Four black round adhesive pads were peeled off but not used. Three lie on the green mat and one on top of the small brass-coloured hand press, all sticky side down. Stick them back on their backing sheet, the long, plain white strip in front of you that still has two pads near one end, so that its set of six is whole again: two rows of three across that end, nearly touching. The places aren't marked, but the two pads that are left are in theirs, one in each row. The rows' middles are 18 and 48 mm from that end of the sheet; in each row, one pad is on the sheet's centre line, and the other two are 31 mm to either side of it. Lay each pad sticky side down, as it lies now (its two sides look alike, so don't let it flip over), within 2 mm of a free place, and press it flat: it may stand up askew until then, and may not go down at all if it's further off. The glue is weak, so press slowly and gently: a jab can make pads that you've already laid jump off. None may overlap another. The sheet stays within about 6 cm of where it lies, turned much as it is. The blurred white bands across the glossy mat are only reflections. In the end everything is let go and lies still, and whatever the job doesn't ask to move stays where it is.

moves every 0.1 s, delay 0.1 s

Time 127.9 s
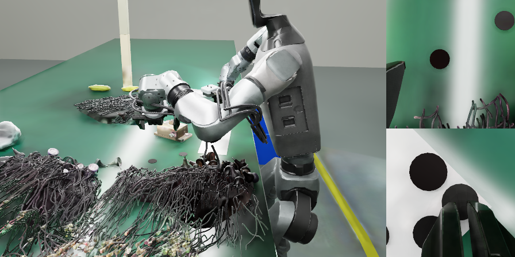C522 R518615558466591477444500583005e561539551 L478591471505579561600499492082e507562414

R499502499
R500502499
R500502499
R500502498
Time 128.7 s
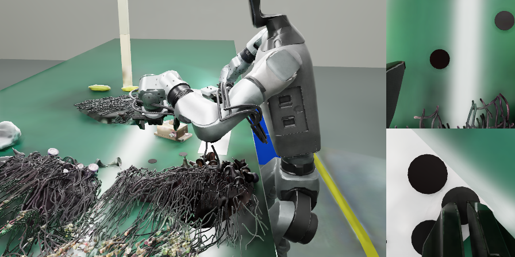C522 R518616558466591476443501582005e561540551 L478591471505579561600499492082e507562414

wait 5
R501499499 L497496492501499500500
R501496499 L493492483502498500500
R501488492500499500534 L491488473504497499500
R501481486500498500534 L491486467506496499500
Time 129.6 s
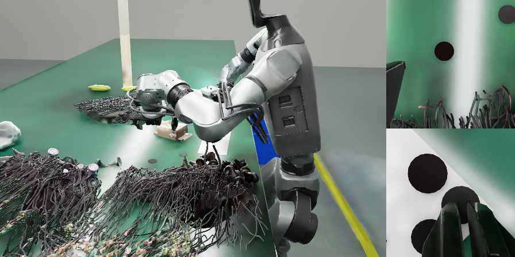C522 R519615558467591477443500582018e561538551 L476589466504578562600500495082e509561411

R500482484499499500521 L493487472506497500500
R498485474498498500500 L495487473506497501500
R497486465 L496488471506497500500
R497485461498498500500 L496489469505497500500e514487482
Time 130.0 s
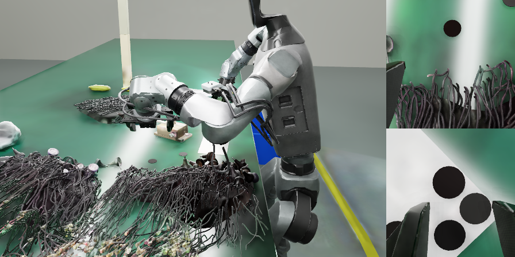C522 R519609552468592477442500581039e562532550 L474585455501575566600499499082e513558405

R494488458498497501500 L497490469505497500500e514486482
R493491457499497501500 L500492468506497500500
R493493458 L501494470506497500500
R493494459499498499500 L499492482505498501500
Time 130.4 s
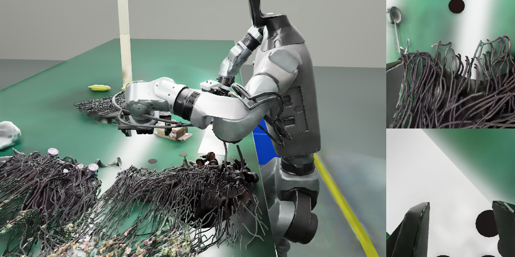C522 R516605538467591476440499580039e561529550 L473583443499571570600498503082e518555400

R491496458499497499500 L498493493503499501500
R491497459499497499500 L499497498
R491498461 L500499498e501491497
R490499461500497499500 Le501490496
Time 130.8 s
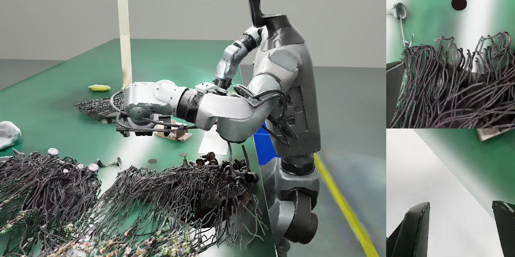C522 R512604524467591475439499579039e557535551 L473582441498570572600499504082e519554398

R490500462500497499500
R490501464501497499500e474535495
R488502464e471536491
R486501467500498500500
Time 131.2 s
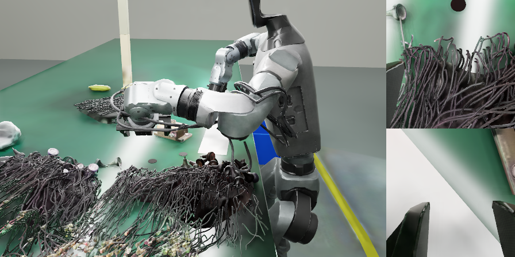C522 R507605509469591473436500577039e548545549 L473582441498570572600499504082e519552398

R483502471501498500500
R483504470
R485506470501498499500 Le500492498
R490504481 Le500492498
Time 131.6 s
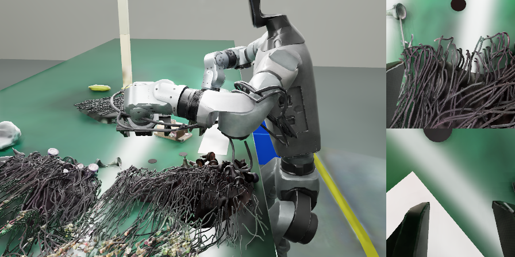C522 R500607499468591474434499575039e538554544 L473582441498570572600499504082e519552397

R492505486500498499500
R491506486
R490506484
R491504487
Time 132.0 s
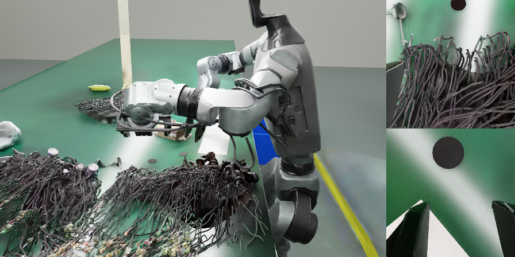C522 R498610494470592474434500575039e533557539 L473582441498570572600499504082e519550397

R492502489
R492501489
R493500490499498502500
R493499490499498502500
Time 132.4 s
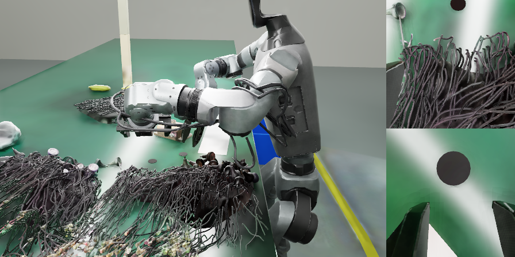C522 R496612492471592475434499575039e530559536 L473582441498570572600499504082e519550397

R494498490498498502500
R494498490498498502500 Le500494499
R494498490498498502500 Le500493499
R495497491498498502500
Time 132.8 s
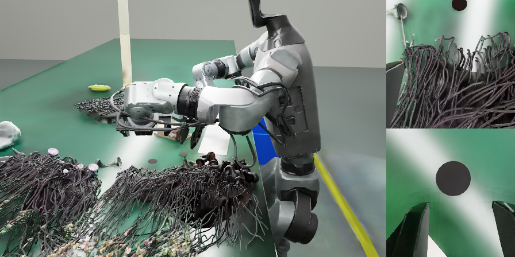C522 R495613491470592475433499575039e530559535 L473581441498570572600499504082e519549397

R496496493
R497495494
R497495494
R497495494
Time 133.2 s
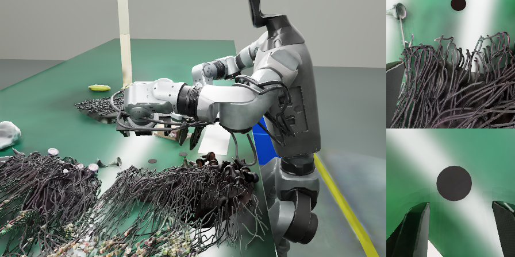C522 R494613491470592475433499575039e529559535 L473582441498570572600499504082e519549397

R497495494
R498496495
R499497496
R499498497
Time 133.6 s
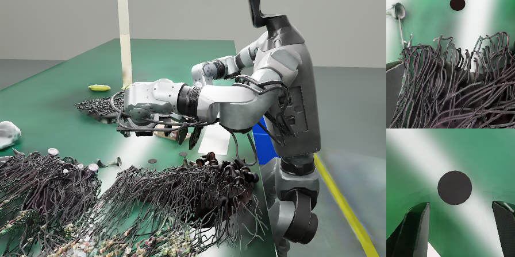C522 R494612490470592474433499574039e529559534 L473582441498570572600499504082e520548397

R499498498
hold
hold
hold
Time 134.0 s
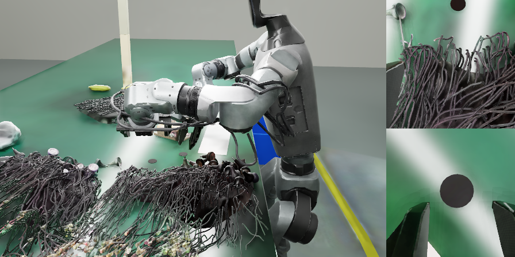C522 R493612489469591473432499574039e529559534 L473582441498570572600499504082e520548397

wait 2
R499505498
R498508496
R497510497
R499511500
R500509500
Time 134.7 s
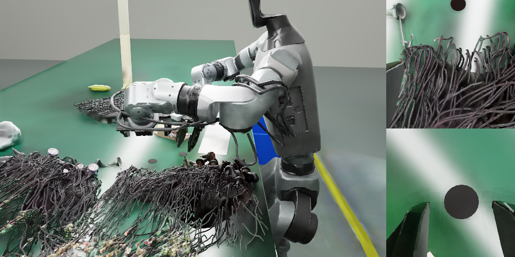C522 R492614487469591472432499573039e528560533 L473582441498570572600499504082e519548397

R501509501
R501509502
R501508502
R502507502
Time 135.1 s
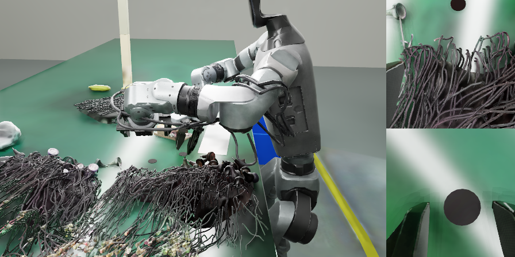C522 R492615487469591472432499573039e528561532 L473582441498570572600499504082e519548397

R502507502
R502507502
R502505502
R502504502
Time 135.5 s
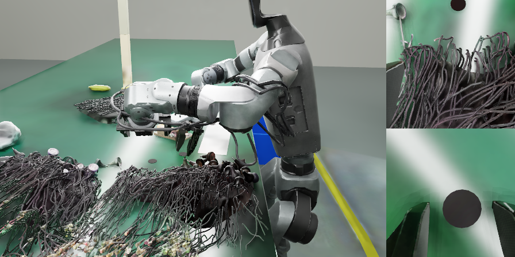C522 R492616487469591472432499574039e528561532 L473582441498570572600499504082e519548397

R502504502
R502504502
R502504502
R502502501
R502502501
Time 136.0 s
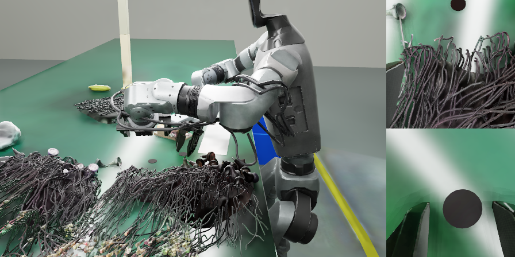C522 R492617487469591472432499574039e528562532 L473582441498570572600499504082e519548397

R502502501
R502502501
R502502501
R502502501501500499480
R502502501501500499480
R501502502501500499489
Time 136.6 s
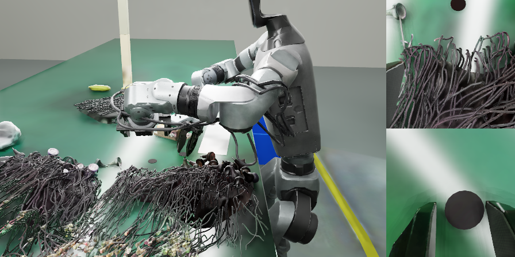C522 R492617486469591472432500573025e528562532 L473582441498570572600499504082e519548397

R501502503501500499494
R501501502501500499494
R501501502501500499494
R501501502501500499504
R501501502
R502497503
R502492504501501500500
